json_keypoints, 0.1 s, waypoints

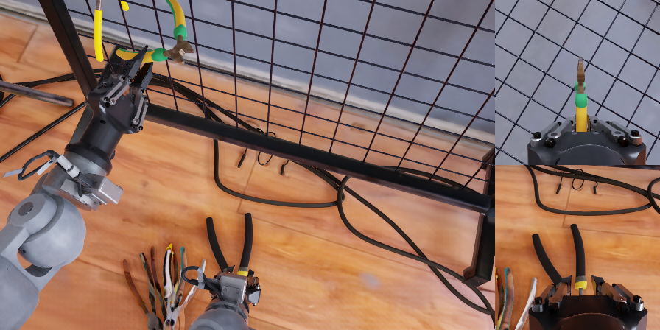R 420 63 55, 59 -4 -81, -6 -100 0, 29. L 621 227 477, 95 -29 7, -9 -50 -86, 15. Camera 122 15 1254, 40 5 -92, 12 -99 0
{"right": {"points": [349.1, 67.3, 152.0, 421.2, 87.3, 55.0, 418.1, 38.7, 55.0]}, "left": {"points": [506.9, 261.6, 469.0, 619.9, 218.0, 462.0, 623.1, 235.8, 492.6]}}

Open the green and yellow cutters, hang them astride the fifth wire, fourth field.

{"right": {"points": [349.5, 66.9, 152.0, 422.0, 87.3, 55.3, 418.9, 37.7, 55.2]}, "left": {"points": [539.1, 272.7, 444.6, 653.1, 234.2, 446.5, 655.3, 246.5, 462.1]}}
